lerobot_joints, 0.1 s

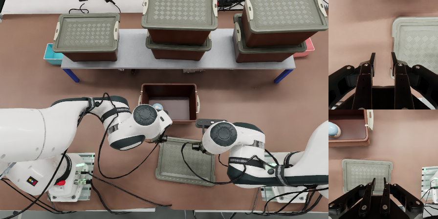R joints 63 -10 18 -154 1 142 83, 72 -132 145, 2 -4 -100, -6 -100 4, 30. L joints -34 -4 -40 -148 -8 144 -60, 112 108 138, -5 2 -100, -14 -99 -1, 28. Camera -43 32 1036, 32 2 -95, 0 -100 -3
{"right_j1.pos": 62.9, "right_j2.pos": -10.1, "right_j3.pos": 18.0, "right_j4.pos": -153.7, "right_j5.pos": 1.5, "right_j6.pos": 142.3, "right_j7.pos": 82.8, "right_grip.pos": 34, "left_j1.pos": -33.6, "left_j2.pos": -3.9, "left_j3.pos": -40.3, "left_j4.pos": -148.0, "left_j5.pos": -8.4, "left_j6.pos": 143.5, "left_j7.pos": -59.7, "left_grip.pos": 31}

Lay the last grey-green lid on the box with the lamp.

{"right_j1.pos": 64.8, "right_j2.pos": -10.1, "right_j3.pos": 19.8, "right_j4.pos": -162.1, "right_j5.pos": 5.3, "right_j6.pos": 152.4, "right_j7.pos": 85.5, "right_grip.pos": 34, "left_j1.pos": -35.5, "left_j2.pos": 4.4, "left_j3.pos": -42.0, "left_j4.pos": -148.3, "left_j5.pos": 3.2, "left_j6.pos": 151.8, "left_j7.pos": -74.5, "left_grip.pos": 31}
